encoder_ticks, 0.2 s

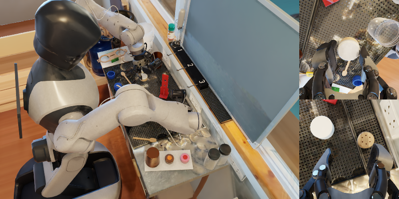R joints 53 -78 -91 -90 13 -42 -27, 498 -143 91, 22 68 -70, 95 -31 -1, 69. L joints -30 -44 12 -108 -16 -1 -72, 397 111 148, 13 -23 -97, -87 -49 0, 39. Camera 106 -749 1082, 22 58 -78, 93 -36 0
2652,1157,1016,1025,2197,1573,1741,69,1705,1545,2179,817,1870,2040,1229,39

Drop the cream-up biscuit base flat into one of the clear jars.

2628,1111,998,1070,2324,1574,1820,68,1695,1530,2169,759,1857,2113,1241,0
